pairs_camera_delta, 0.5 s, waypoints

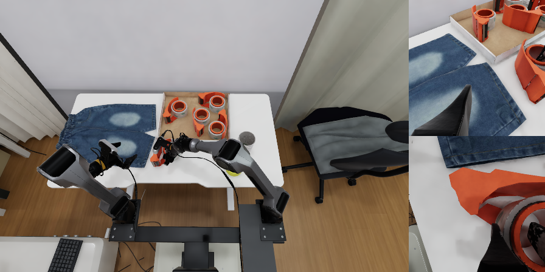R -186 96 1090, -42 29 86, 35 -82 45, 38. L -364 68 994, 50 -39 77, 81 52 -26, 99. Camera 1061, 1 -48 -88

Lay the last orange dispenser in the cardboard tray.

R: position x=+0 y=+1 z=-1 rotation rx=+0.0 ry=+0.1 rz=-0.3 grip=-38 | L: position x=+0 y=+0 z=+0 rotation rx=+0.0 ry=+0.1 rz=+0.0 grip=+1
